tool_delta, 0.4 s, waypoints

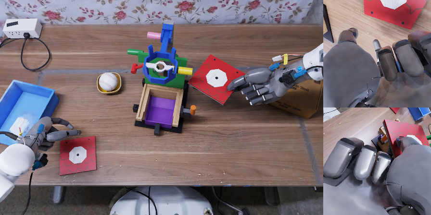R 190 634 387, -97 17 -19, -18 -98 3, 6, tips -41 -153 229, -40 -166 229, -19 -143 134, -1 -140 129, 18 -149 122. L -299 780 314, 61 78 14, -71 47 52, 39, tips -61 141 227, -60 189 227, -29 149 127, -8 150 123, 8 157 114. Camera 863, -1 89 46, 100 1 0

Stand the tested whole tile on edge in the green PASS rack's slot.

R452466471517516452494 L500500500500500500502t500501500i500500500
